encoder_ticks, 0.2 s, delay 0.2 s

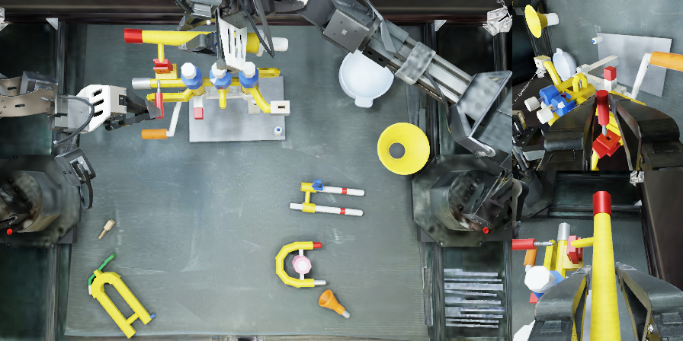R joints -36 24 -22 44 46 -57, 266 101 268, -2 83 -55, 100 5 3, 23. L joints 39 -28 37 -35 47 144, 144 155 252, 2 -72 -70, 1 70 -72, 12. Camera 1 -5 857, 8 -2 -100, 0 -100 2
1640,2317,1798,2543,2571,1400,23,2495,1726,2468,1655,2586,3686,12

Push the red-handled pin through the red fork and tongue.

1640,2317,1798,2543,2571,1400,0,2512,1757,2456,1644,2595,3711,0
